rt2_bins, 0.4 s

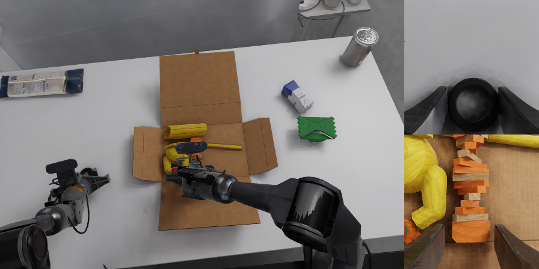R 277 9 31, 38 -2 -92, -8 -100 -1, 45. L 324 338 13, 69 7 -72, 13 -99 2, 43. Camera -2 3 875, 43 -3 -90, -12 -99 -3

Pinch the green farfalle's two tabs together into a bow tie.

0 129 111 177 123 129 145 146 128 128 128 128 128 128 255
